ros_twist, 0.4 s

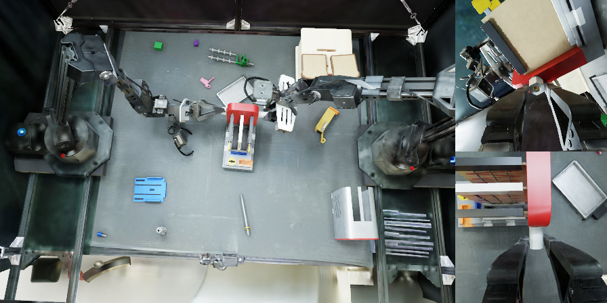R 89 -88 102, 3 50 -87, 100 -6 0, 17. L 99 38 101, -5 -100 1, 50 -3 -86, 18. Camera -277 1 1035, 26 2 -97, 4 -100 -1

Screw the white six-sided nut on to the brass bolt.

right_twist: {linear: {x: -0.001, y: 0.000, z: 0.000}, angular: {x: 0.00, y: 0.00, z: 0.01}}
right_gripper: {position: 0.000}
left_twist: {linear: {x: -0.001, y: -0.003, z: 0.002}, angular: {x: -0.03, y: -0.06, z: 0.01}}
left_gripper: {position: 0.000}
